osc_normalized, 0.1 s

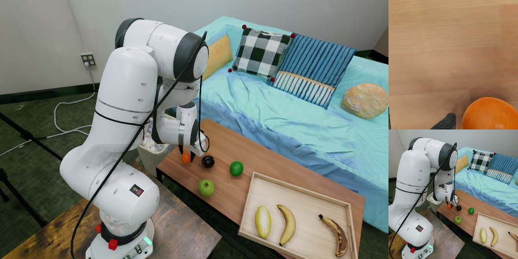R 413 126 29, 1 0 -100, -1 -100 0, 59. Camera -72 -304 889, 55 44 -71, 65 -76 3

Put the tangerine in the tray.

[0.001, -0.003, -0.001, 0.000, 0.000, 0.000, -0.29]
